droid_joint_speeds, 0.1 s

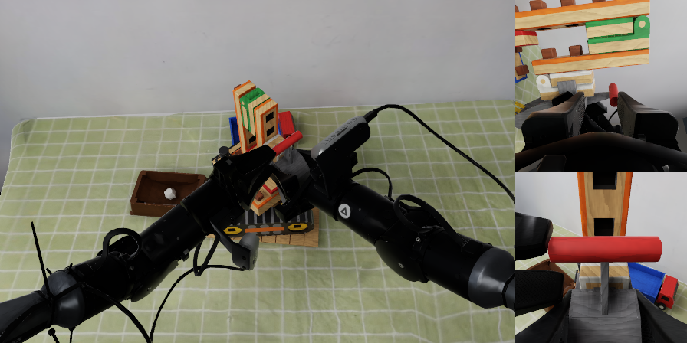R joints 39 83 -43 -3 -18 6, 334 -16 230, 71 63 -33, 66 -75 0, 41. L joints -36 81 -34 11 -44 86, 309 13 270, 70 -72 -3, -5 -9 99, 35. Camera 13 -3 711, 54 5 -84, 1 -100 -5

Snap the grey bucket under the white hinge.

[-0.01, 0.00, 0.00, -0.04, 0.00, 0.05, 0.66, 0.00, 0.07, -0.07, 0.00, 0.00, 0.00, 0.66]
